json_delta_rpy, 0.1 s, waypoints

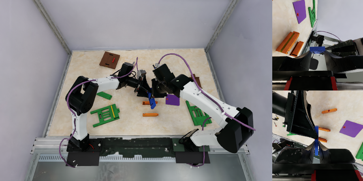R 244 -94 163, 39 33 -86, 13 -94 -31, 13. L 271 -78 138, -25 -93 -25, 11 -29 95, 46. Camera -108 -19 862, 48 3 -88, 0 -100 -3

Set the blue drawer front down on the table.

{"right": {"position": {"x": 0.2, "y": -0.1, "z": 0.4}, "rotation": {"roll": 0.4, "pitch": 0.1, "yaw": -0.2}, "grip": 0.01}, "left": {"position": {"x": 0.2, "y": -0.2, "z": 0.3}, "rotation": {"roll": -0.2, "pitch": -0.6, "yaw": 0.2}, "grip": 0.42}}
